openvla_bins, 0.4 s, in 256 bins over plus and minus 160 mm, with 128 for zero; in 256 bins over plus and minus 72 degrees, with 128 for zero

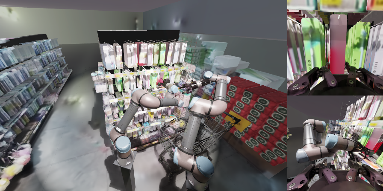R 412 -55 1211, -92 35 19, -9 -65 76, 79. L 229 -170 1412, -32 -35 88, 94 -18 28, 63. Camera 1823, 0 -84 -54

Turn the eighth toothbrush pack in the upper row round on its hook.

128 128 128 128 128 128 231 128 127 128 128 128 128 67
